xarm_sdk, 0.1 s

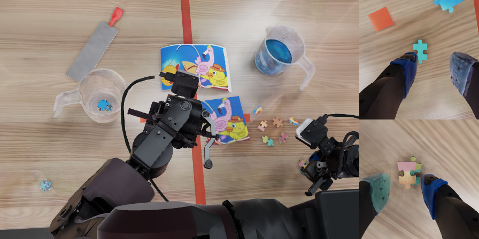R 177 -227 15, 15 15 -98, 69 -72 0, 25. L 250 68 50, 21 -7 -98, -30 -95 0, 27. Camera 2 199 853, 31 -18 -93, -6 -98 17
right.set_servo_cartesian([177.0, -226.8, 14.8, -179.8, -12.5, 43.8])
right.set_gripper_position(230)
left.set_servo_cartesian([249.8, 67.9, 49.8, 179.8, -12.6, -17.4])
left.set_gripper_position(245)

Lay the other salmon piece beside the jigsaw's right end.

right.set_servo_cartesian([177.1, -226.8, 15.0, -179.8, -12.5, 43.7])
right.set_gripper_position(240)
left.set_servo_cartesian([244.5, 77.2, 48.9, 179.6, -12.6, -16.5])
left.set_gripper_position(253)
